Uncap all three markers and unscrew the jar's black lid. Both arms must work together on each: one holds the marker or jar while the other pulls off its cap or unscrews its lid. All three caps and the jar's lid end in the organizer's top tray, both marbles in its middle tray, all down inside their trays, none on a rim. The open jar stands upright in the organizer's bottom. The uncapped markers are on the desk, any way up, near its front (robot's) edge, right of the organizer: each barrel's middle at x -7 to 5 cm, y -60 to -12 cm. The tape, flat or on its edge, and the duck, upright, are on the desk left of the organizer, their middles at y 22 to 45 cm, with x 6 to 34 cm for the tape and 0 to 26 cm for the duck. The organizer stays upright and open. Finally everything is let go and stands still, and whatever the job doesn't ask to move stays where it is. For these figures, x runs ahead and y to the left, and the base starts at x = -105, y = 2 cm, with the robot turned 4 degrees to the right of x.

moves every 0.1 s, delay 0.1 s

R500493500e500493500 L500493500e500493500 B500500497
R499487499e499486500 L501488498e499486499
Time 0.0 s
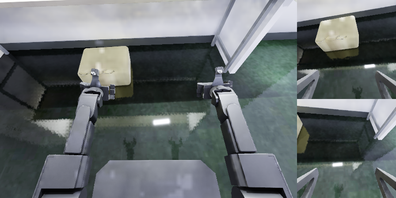C559 R569631350507555583599488500099e577606233 L437631348490555583599515502099e431606231

R499481499e499479500 L501481498e499479499
R499475499e499473500 L500475499e500473499
R499470499e499469500 L500470499e500469499
R499466499e499465500 L500466499e500465499
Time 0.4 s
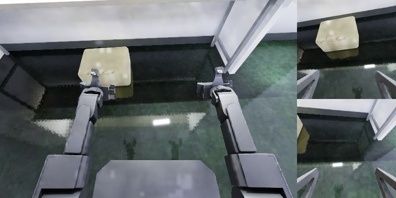C559 R573631347508555583599488498099e579606230 L441631347491555583599515500099e434606230

R499462500e499461500 L501463499e500461499
R499460501e499457500 L502458500e501457499
R500460500e499453500 L501456500e501454499
R500458501e499449500 L501456501e501450499
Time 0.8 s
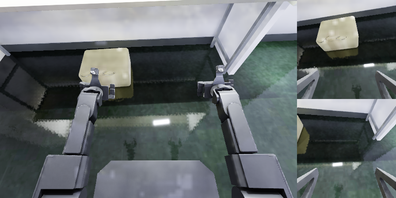C559 R573628345509556583599488498099e579606228 L441629344491557582599514501099e433606228

R500458501e498446500 L500456501e502446499
R499458501e497442500 L499455501e502442498
R499458502e495438499 L499454502e503438498
R499457502e494435499 L499454502e504434498
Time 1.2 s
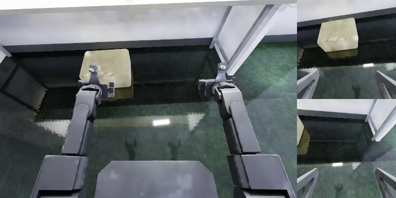C558 R572624352508556582599488499099e581605235 L441625350491557582599514502099e433605234

R500464503e493438499 L500461502e506438498
R500470503e493441499 L500467502e507441498
R500469502e492437499 L500467502e508438498
R500472502e492440499 L499470501e508441498
